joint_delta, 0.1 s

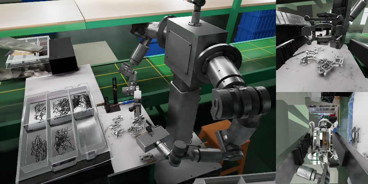R joints 117 -73 -145 -91 37 10 82, 297 82 170, 35 94 -1, -1 -1 -100, 39. L joints 97 98 -91 -107 -69 65 77, 293 121 146, 22 -97 0, -97 -22 1, 94. Camera 608 947 985, -28 -78 -56, -94 34 0

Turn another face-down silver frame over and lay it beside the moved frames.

R500500500500500500500487 L502507506496511493496499
